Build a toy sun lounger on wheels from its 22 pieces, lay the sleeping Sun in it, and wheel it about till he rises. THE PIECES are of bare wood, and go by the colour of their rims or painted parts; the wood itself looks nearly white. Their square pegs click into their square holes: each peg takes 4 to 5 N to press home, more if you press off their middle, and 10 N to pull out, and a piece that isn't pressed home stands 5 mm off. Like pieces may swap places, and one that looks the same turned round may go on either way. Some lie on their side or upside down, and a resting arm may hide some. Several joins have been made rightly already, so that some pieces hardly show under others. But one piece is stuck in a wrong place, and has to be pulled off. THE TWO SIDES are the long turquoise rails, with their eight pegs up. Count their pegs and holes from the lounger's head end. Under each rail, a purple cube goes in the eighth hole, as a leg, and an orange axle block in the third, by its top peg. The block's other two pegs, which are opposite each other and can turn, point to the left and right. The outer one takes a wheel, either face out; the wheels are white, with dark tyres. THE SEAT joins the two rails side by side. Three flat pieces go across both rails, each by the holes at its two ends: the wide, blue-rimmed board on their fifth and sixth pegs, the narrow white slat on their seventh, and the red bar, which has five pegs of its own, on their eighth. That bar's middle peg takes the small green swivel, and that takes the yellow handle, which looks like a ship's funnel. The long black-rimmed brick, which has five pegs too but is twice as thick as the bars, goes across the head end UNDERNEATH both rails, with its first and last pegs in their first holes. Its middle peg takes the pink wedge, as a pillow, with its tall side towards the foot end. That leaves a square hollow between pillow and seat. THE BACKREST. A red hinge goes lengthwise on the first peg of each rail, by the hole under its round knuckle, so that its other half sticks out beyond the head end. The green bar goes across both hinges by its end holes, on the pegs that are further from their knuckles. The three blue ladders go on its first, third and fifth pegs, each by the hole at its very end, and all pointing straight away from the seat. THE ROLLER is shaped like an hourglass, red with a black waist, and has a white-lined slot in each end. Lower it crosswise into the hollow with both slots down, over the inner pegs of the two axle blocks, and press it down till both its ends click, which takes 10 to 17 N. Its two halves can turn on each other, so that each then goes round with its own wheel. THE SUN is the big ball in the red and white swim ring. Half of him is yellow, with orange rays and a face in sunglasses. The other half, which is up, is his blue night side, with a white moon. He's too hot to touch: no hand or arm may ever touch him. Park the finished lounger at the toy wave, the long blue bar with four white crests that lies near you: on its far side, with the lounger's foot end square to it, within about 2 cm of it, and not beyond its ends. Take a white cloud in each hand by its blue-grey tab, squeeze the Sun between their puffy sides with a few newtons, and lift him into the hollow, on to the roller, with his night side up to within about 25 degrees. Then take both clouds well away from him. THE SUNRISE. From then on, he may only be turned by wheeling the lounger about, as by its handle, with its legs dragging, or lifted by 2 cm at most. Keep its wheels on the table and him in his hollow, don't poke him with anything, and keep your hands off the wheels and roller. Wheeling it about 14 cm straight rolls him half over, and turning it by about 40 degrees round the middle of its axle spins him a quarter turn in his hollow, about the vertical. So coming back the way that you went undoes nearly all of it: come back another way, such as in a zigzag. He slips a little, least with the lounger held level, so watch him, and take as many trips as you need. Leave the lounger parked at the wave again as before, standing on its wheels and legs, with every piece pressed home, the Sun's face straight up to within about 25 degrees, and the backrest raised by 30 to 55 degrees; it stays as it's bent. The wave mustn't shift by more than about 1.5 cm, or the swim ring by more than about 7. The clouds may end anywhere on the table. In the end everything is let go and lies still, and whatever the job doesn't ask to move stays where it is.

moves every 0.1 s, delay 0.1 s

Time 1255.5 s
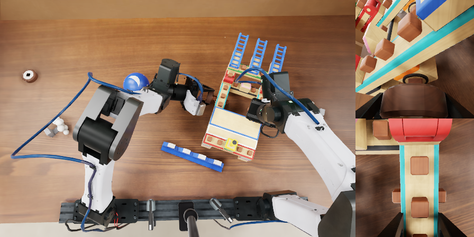C572 R566680316510594532594502466031 L530685334593535504475573436051

L504502497
L503502497
L502502497
L501501498
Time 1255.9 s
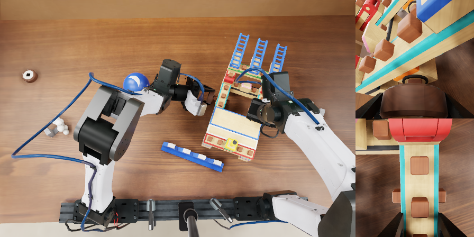C572 R567680316511594532594501465031 L531685334593536505475572435051

L501500498
L501500498
L501500498
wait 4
L499499501
L496499503
L496499503
L495498505
